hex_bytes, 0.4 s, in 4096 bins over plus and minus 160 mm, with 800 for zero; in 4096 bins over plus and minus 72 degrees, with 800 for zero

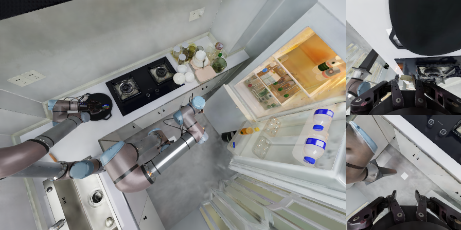R 187 867 200, -1 100 -7, 30 7 95, 60. L -533 970 311, 78 60 18, -30 11 95, 44. Camera 1114, 8 96 25, 100 -8 0

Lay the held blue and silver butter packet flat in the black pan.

19586491C8046E389E511BD297B6E27E17B67E2F56
